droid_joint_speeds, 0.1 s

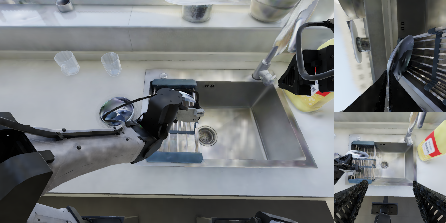R joints -13 76 100 -85 -6 -11, 270 -270 311, 49 1 -87, 0 -100 -1, 94. L joints -41 98 43 32 -23 81, 390 -23 121, 90 -27 -36, -34 10 -93, 6. Camera 55 1 548, 52 1 -85, 1 -100 0

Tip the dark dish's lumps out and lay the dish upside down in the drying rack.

[0.00, 0.00, 0.00, 0.00, 0.00, 0.00, 0.00, -0.01, 0.03, 0.00, 0.02, -0.03, 0.00, 1.00]
